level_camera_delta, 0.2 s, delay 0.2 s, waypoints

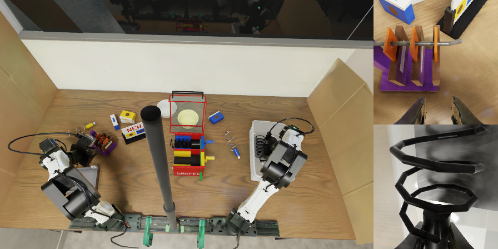R 406 969 419, -27 96 3, 96 27 -12, 20. L -416 885 413, 35 71 61, 87 0 -49, 24. Camera 1008, 2 84 54, 100 -2 0

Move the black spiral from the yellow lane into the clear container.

R496502501500498501480 L500500500500500500501
